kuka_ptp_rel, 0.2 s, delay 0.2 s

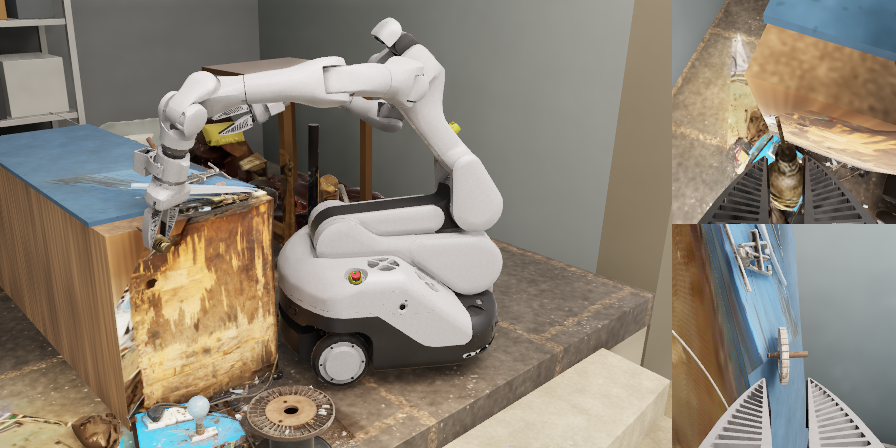R joints -88 -42 39 -152 -31 -9 47, 497 -272 682, 91 25 -34, 33 8 94, 42. L joints -55 52 115 -57 -52 44 -60, 649 387 553, 26 -26 -93, -65 -76 3, 38. Base. Camera 464 1920 1133, -15 -93 -34, -99 15 0

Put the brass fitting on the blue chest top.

R: GRIP(42.8)
L: PTP_REL {A1 -2.25, A2 -6.39, A3 0.49, A4 3.16, A5 2.62, A6 -0.44, A7 -2.68}
L: GRIP(0.0)
